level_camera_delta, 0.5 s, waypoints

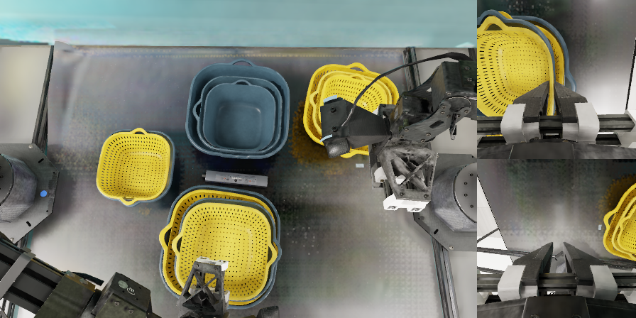R 231 505 123, -1 97 -25, 8 25 96, 14. L -15 612 -54, 25 95 21, -10 24 -97, 4. Camera 716, 3 96 29, 100 -3 0

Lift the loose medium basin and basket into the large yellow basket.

R500500500500500500501 L496510504501499501496
